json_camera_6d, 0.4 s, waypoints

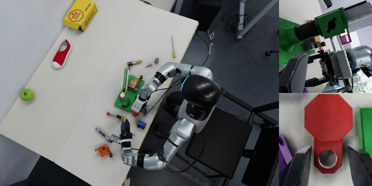R -9 94 1151, -25 63 73, -87 -48 12, 36. L -79 156 1014, -8 -96 26, 33 -28 -90, 66. Camera 1159, 0 -24 -97
{"right": {"position": [-0.009, 0.094, 1.151], "rotation": [-0.425, 0.608, -0.670, -0.870, -0.479, 0.117], "gripper": 0.036}, "left": {"position": [-0.079, 0.156, 1.014], "rotation": [-0.942, -0.014, -0.335, 0.326, -0.275, -0.904], "gripper": 0.066}}

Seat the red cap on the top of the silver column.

{"right": {"position": [-0.009, 0.096, 1.152], "rotation": [-0.422, 0.612, -0.669, -0.873, -0.472, 0.119], "gripper": 0.036}, "left": {"position": [-0.079, 0.155, 1.014], "rotation": [-0.942, -0.014, -0.335, 0.326, -0.275, -0.905], "gripper": 0.066}}
